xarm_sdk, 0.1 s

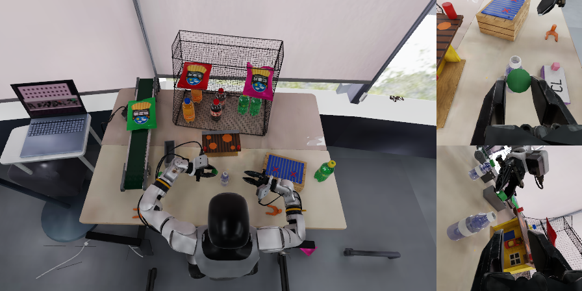R 280 -94 162, 39 92 -11, 45 -8 89, 27. L 309 43 139, 6 -88 -48, -100 -8 1, 26. Camera -146 44 1126, 51 -2 -86, -1 -100 2
right.set_servo_cartesian([280.0, -93.8, 162.3, 97.2, -26.5, 153.9])
right.set_gripper_position(276)
left.set_servo_cartesian([308.5, 42.6, 138.7, 178.7, -61.6, -84.4])
left.set_gripper_position(269)

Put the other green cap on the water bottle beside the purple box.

right.set_servo_cartesian([300.4, -95.7, 163.5, 99.4, -37.0, 148.2])
right.set_gripper_position(287)
left.set_servo_cartesian([308.5, 44.0, 139.7, 180.0, -61.7, -85.3])
left.set_gripper_position(0)
